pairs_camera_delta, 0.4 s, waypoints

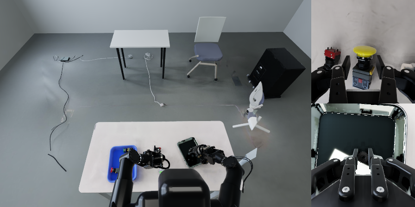R 308 383 1323, -20 21 96, 90 -34 26, 21. L 42 438 1269, 12 29 95, 15 94 -31, 48. Camera 1294, 0 -62 -78

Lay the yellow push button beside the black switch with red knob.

R: position x=-10 y=-14 z=-26 rotation rx=-0.1 ry=-0.7 rz=-0.8 grip=-21 | L: position x=-2 y=-11 z=-32 rotation rx=-0.1 ry=+0.0 rz=+0.0 grip=+1
